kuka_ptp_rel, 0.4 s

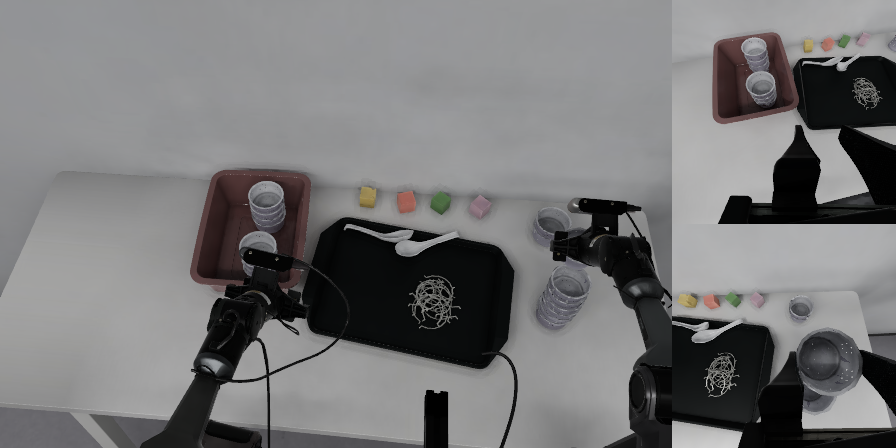R joints -1 85 -63 -2 35 2, 395 -310 203, 60 -2 -80, -3 -100 0, 76. L joints -9 54 -37 -5 36 7, 256 243 207, 64 -16 -75, -24 -97 0, 50. Camera -322 98 1237, 58 4 -81, 7 -100 0

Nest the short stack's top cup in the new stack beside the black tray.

R: PTP_REL {A1 0.28, A2 -4.89, A3 5.87, A4 -0.09, A5 -2.06, A6 0.13}
R: GRIP(65.5)
L: GRIP(50.2)
